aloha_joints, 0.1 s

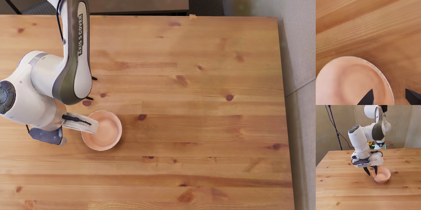R joints -22 28 5 -93 15 118 35, 662 -152 42, 8 28 -96, -26 -92 -29, 49. Camera 815 85 954, -23 0 -97, 4 100 -1
[-0.387, 0.481, 0.090, -1.615, 0.261, 2.056, 0.617, 0.58]

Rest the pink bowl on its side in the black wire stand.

[-0.388, 0.465, 0.091, -1.644, 0.265, 2.069, 0.610, 0.60]
